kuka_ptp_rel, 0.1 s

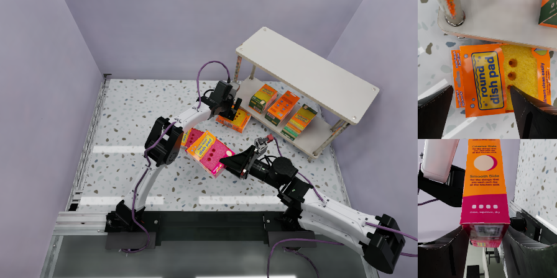R joints 49 44 18 22 -10 84, 161 -32 240, 53 84 -7, 4 -11 -99, 39. L joints -37 141 118 -21 2 -6, 495 -77 64, 55 -46 -69, -55 -83 11, 77. Camera -139 44 962, 47 -3 -88, -1 -100 3

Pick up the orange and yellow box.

R: PTP_REL {A1 5.01, A2 -3.31, A3 1.12, A4 -5.14, A5 7.41, A6 0.93}
R: GRIP(33.6)
L: PTP_REL {A1 0.12, A2 -0.14, A3 -0.04, A4 -0.05, A5 0.22, A6 0.05}
L: GRIP(78.2)
